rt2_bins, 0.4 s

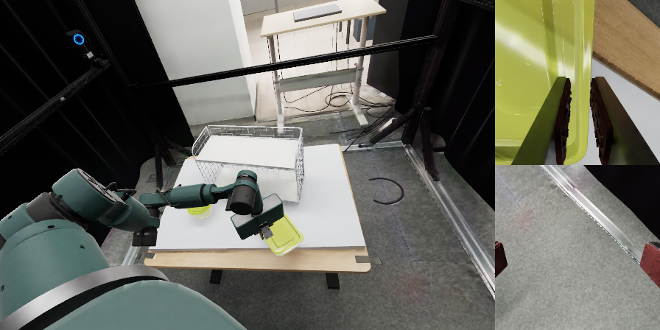R 597 -410 -20, 58 -1 -81, -5 -100 -2, 86. L 468 375 68, 0 1 -100, -94 34 0, 11. Base. Head 44 49. Camera 243 35 768, 42 60 -68, 67 -71 -21

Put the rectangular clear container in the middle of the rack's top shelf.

0 128 128 128 128 128 128 0 139 130 166 127 132 149 255 128 128 128 128 128
